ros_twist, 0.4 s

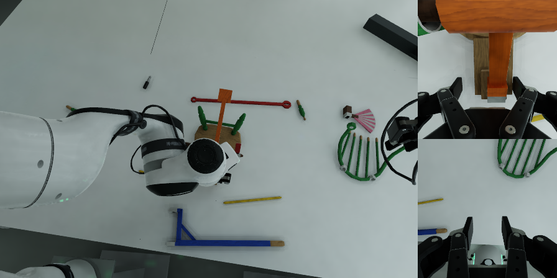R 408 -383 310, 0 0 -100, 6 -100 0, 39. L 363 37 20, 18 0 -98, -6 -100 -1, 77. Camera 140 8 756, 45 5 -89, 14 -99 1

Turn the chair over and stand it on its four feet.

right_twist: {linear: {x: 0.000, y: 0.000, z: 0.000}, angular: {x: 0.00, y: 0.00, z: 0.00}}
right_gripper: {position: 0.040}
left_twist: {linear: {x: 0.000, y: -0.001, z: -0.002}, angular: {x: 0.00, y: 0.00, z: 0.00}}
left_gripper: {position: 0.076}
